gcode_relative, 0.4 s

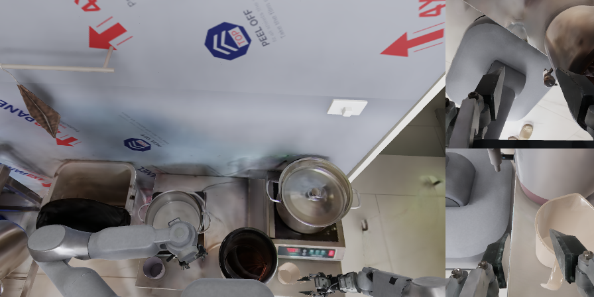R 189 -327 162, -3 72 -69, 99 10 7, 43. L 228 109 398, -7 -7 -100, 53 -85 2, 52. Camera 57 13 1550, 50 1 -87, 4 -100 1

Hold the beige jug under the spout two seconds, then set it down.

T1 G91 G1 X0.3 Y0.0 Z-0.4 A0.0 B0.0 C0.0 S41.9
T2 G91 G1 X0.0 Y0.0 Z0.0 A0.0 B0.0 C0.0 S52.5
